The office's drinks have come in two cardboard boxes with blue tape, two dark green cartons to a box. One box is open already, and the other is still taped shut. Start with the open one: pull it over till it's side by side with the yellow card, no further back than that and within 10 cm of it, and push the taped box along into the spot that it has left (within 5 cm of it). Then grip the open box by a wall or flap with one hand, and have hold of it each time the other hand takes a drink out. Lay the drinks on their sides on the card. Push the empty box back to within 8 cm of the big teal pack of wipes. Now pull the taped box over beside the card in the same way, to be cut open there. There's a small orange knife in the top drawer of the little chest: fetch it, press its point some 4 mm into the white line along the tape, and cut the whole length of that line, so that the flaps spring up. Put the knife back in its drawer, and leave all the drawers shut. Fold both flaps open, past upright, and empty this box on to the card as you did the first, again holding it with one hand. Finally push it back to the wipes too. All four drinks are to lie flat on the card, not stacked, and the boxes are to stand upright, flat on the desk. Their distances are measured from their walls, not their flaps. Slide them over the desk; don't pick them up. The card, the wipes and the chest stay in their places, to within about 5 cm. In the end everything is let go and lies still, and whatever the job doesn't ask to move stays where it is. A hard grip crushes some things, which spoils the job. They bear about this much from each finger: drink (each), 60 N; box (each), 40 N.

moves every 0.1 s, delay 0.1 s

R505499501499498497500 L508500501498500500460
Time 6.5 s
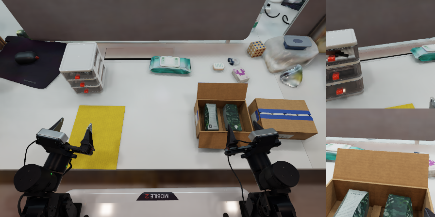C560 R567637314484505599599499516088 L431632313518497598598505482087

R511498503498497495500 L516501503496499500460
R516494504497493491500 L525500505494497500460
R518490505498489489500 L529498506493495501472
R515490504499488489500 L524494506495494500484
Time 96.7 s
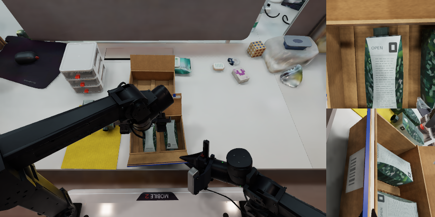C560 R516652289415539536495427568004 L486646314498597525600501506067

L507504496
L506504496
L504504497
L501503498
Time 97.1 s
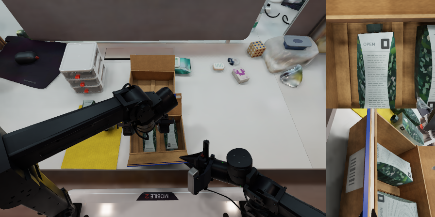C560 R516652289415539536495427568004 L488646314498597525600500507067

L501503498
L501503498
L501503498
L500502499
hold
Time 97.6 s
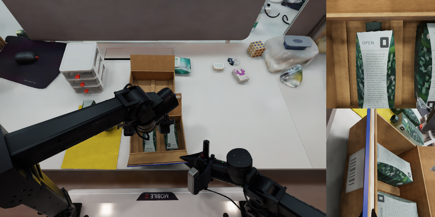C560 R516652289415539536495427568004 L488647313498597524600501507067

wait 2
L500509501
L501517501
L502529501
L502535502
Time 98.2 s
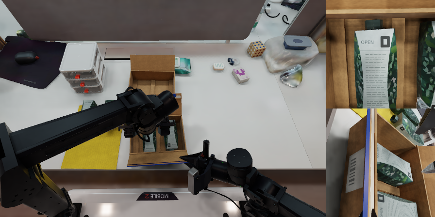C560 R516652289415539536495427568004 L488653313497597523600501507067

L502529502
L503527503
L503531503
L501528502
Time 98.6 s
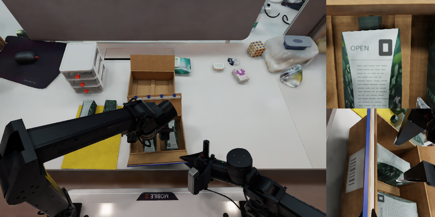C560 R516652289415539536495427568004 L488665313497597523600501507067

L501518503
L502507503501501499460
L501503502500501500460
L501501500500501500460
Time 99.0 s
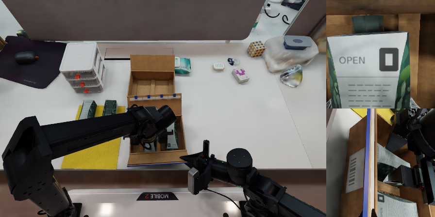C560 R516652289415539536495427568004 L488669313497597524600501507051

L501501500500501499460
L501501500500501499460
L502501500500501499460
L501501500500501499460
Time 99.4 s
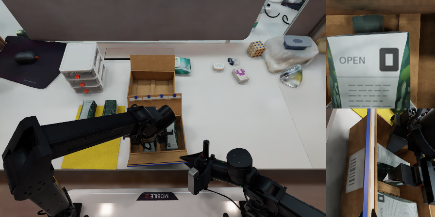C560 R516652289415539536495427568004 L488669313497597524600501507049

L501486500
L501470500
L500457500
L498452501
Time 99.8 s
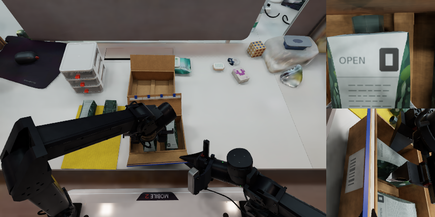C560 R516652289415539536495426568004 L489662313499597522600500506049

L496454500
L495455499
L495471499
L495486499
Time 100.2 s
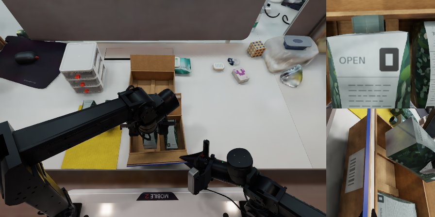C560 R516652289415539536495426568004 L489648313499597523600500505048

L495495500
L497495502
L497495502
L497495502
L498495502
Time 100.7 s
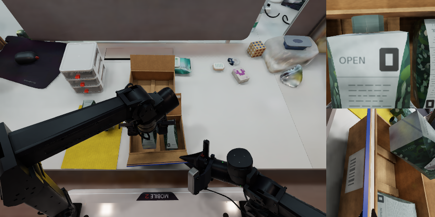C560 R516652289415539536495426568004 L489648313498598522600501505048

L499495502
L499497501
hold
hold
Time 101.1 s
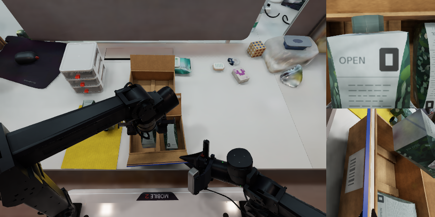C560 R516652289415539536495426567004 L488646313498597523600501506048

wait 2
R500502501 L492500500
R500503501 L484500500500501501490
R500503501 L473499500500503500490
R500503501 L466499500500504500490
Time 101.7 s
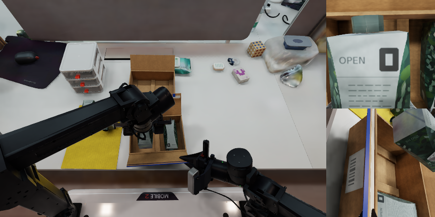C560 R516652289415539536495426568004 L482646313497597523600501506048

R500503501 L471499500500504500490
R501502501 L473500500500505499490
R501502500 L470501500499505499490
R501502500 L471500500499504499490
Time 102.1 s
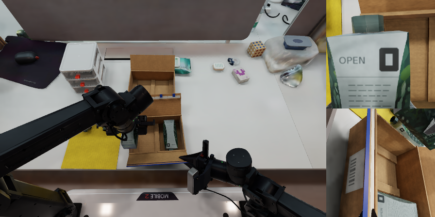C560 R516652289415539536495426568004 L469646312498597524600502502048

R501503500 L471501498500504499490
R501502500 L469502495500504499490
L471502495499503499490
L472502495499503499490
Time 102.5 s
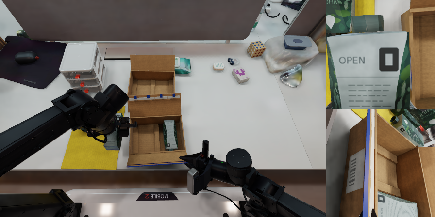C560 R516653289415539536495426567004 L456645311498597524600502501048

L470504493499503499490
L472503493
L472503493
L470504492
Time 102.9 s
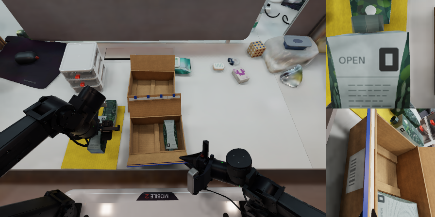C560 R516653289415538536495426567004 L444646308498597524600502500048

L471504492
L472506493499503499490
L471509493499503498490
L475509495499503499490
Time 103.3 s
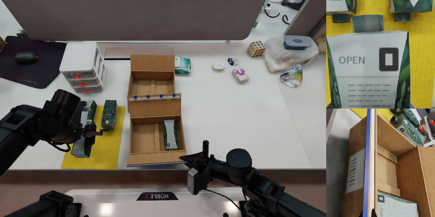C560 R516653289415538536495426567004 L430648304498597523600502501048

L479515498500503498490
L480523500501503498490
L485520502501503498490
L493523505502503498490
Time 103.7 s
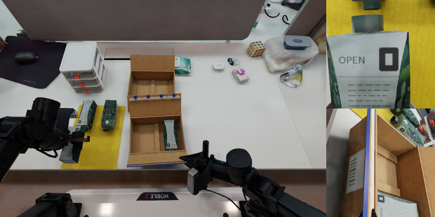C560 R516653289415538536495426567004 L421655301497598522600503501048

L499531506502503497490
L501525504501502497490
L502520506502502498490
L503521507502502498490
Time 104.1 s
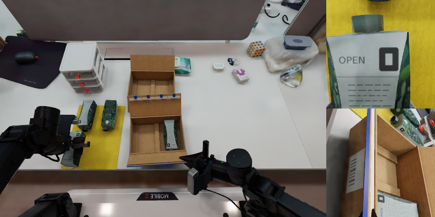C560 R516653289415539536495426567004 L419664301498597523600502499048

L504518505501501498490
L503511505501501498490
L503504505502501498490
L503502503
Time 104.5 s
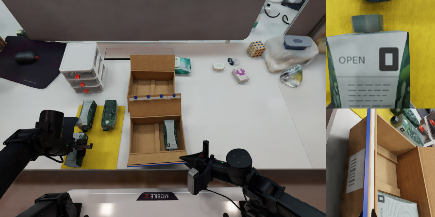C560 R516653289415539536495426567004 L419669302498597523600503499048

L503501503501501497515
L503501503501501497515
L504501503501501498512
L504502501
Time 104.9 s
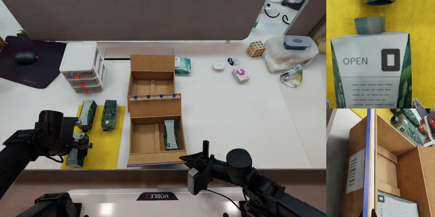C560 R516653289415539536495426567004 L419669303498597524600502499062

L503502500
L502502499
L501502499
L500494499
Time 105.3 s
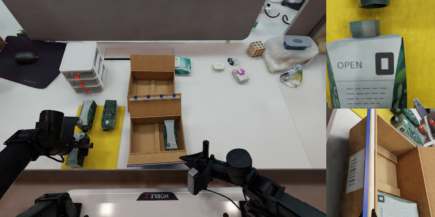C560 R516653289415539536495426567004 L420669303500597524600501498062

L500486500
L500473499
L500465498
L500473497
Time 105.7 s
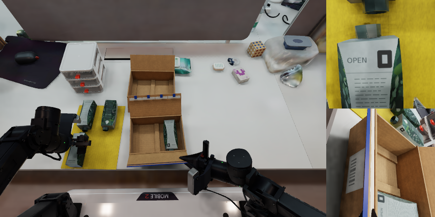C560 R516653289415539536495426567004 L420660304500597525600501498062

L507475497
L514472498
L524476502499499500505
L530486503498498500505
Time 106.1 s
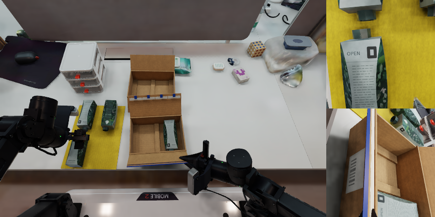C560 R516653289415539536495426567004 L425650305501597525600500496064

L528492503498498500500
L528492505
L531493506
L531493506
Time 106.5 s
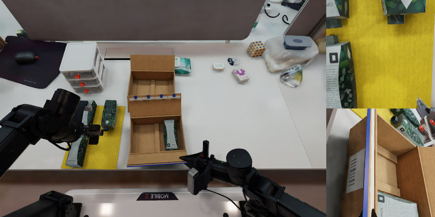C560 R516653289415539536495426567004 L439648307502597523600500495066

L531493506500497501500
L532493506500497501500
L531493506500497501500
L531495505500497501500
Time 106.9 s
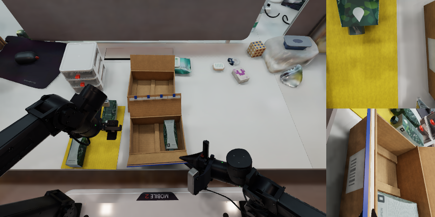C560 R516653289415539536495426567004 L452645310501597523600500496066

L532497504501496501500
L531499502501496501500
L532499502501496501500
L533500503501496501500
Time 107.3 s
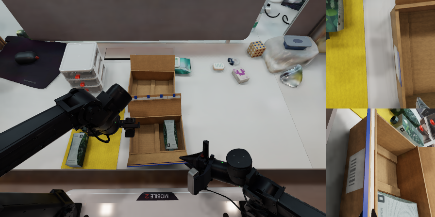C560 R516653289415539536495426567004 L465645311501597523600500498066

L531500503501497501500
L531500502500497501500
L533500502501497501500
L531501502501497501500
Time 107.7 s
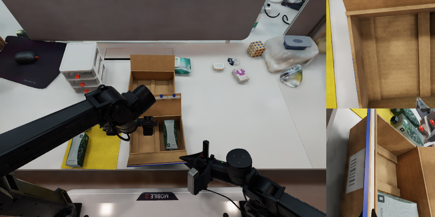C560 R516653289415539536495426567004 L479646312500597523600500500066

L532500502501497501500
L533499502501496502500
L531500502501497502500
L527501501501497502500
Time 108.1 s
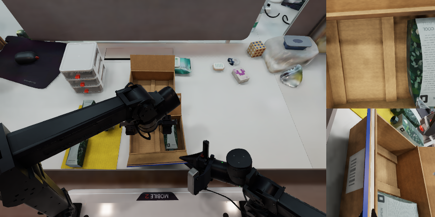C560 R516653289415539536495426567004 L494647313500597523600500502066

L522500501501497501500
L518499501501498502500
L514498501
L510499501501498502500
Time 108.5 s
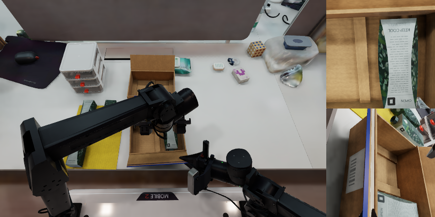C560 R516653289415539536495426567004 L503647313499597523600500504066

L505499501
L504499501
L504498501
L505498501
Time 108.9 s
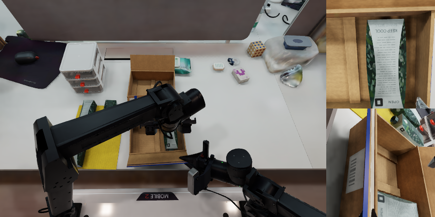C560 R516653289415539536495426567004 L506647314499597523600500506066

L505499501
L505499501
L503498500
L500498500
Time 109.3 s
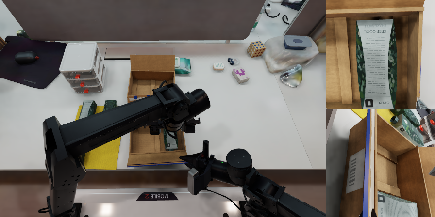C560 R516653289415539536495426567004 L509648314499597523600500506066

L498498501
L497498501
L497498501
L497498501
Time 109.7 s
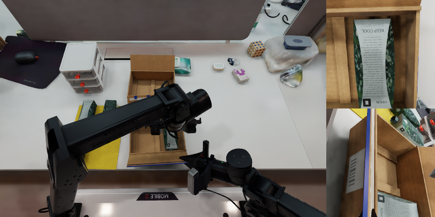C560 R516653289415539536495426567004 L509648314498597523600501506066

L498498501
hold
hold
hold
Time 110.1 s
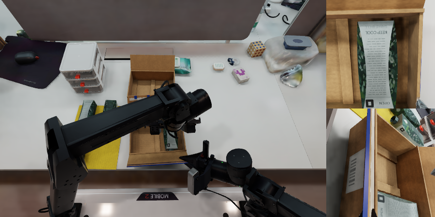C560 R516653289415539536495426567004 L508647314497597523600501506066

L500506501500499500495
L501513503500499500495
L502526504
L503534505
L502534505
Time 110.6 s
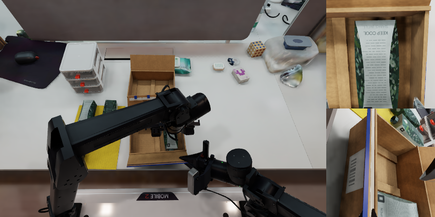C560 R516653289415539536495426567004 L508655314496597523600502507062

L503530504
L502523503
L501519502
L499516502
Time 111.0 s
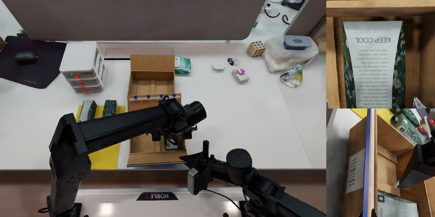C560 R516653289415539536495426567004 L508665315497597523600502507062

L498515501
L499512501
L500509501
L500506501500500499460
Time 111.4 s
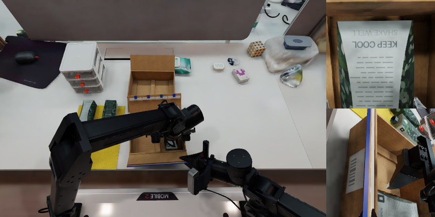C560 R516653289415539536495426567004 L507669315497597524600501507062

L500504501500500500460
L497503500499500501460
L497502500499500501460
L497502500499500501460
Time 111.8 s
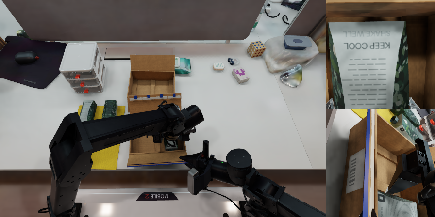C560 R516653289415539536495426567004 L508669315498597524600500507053

L497487500
L497471500
L498459500
L501454501
